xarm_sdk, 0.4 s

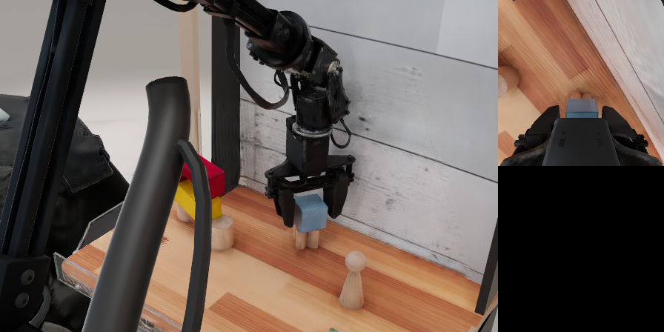R 369 -1 47, 0 0 -100, 82 -57 0, 48. Camera -129 -275 435, 70 50 -51, 58 -82 0
arm.set_servo_cartesian([368.8, -1.3, 47.1, 179.8, -0.2, 55.0])
arm.set_gripper_position(723)

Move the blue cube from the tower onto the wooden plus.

arm.set_servo_cartesian([366.4, -1.1, 111.9, 179.6, -0.3, 55.0])
arm.set_gripper_position(850)
